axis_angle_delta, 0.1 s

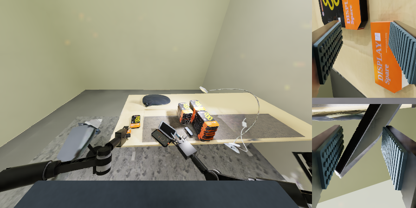R 567 -153 52, 89 44 -11, -43 90 8, 35. L 586 241 71, 79 -1 -61, -61 1 -79, 43. Base. Camera 103 0 705, 81 0 -58, 0 -100 0

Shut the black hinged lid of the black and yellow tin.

right position: 0.0 0.0 0.0; rotation: -0.44 0.89 -0.12 0.1; gripper: 3.8
left position: 0.2 0.7 -0.1; rotation: 0.08 0.55 0.83 0.7; gripper: 4.8
base: 0.0 0.0 0.0
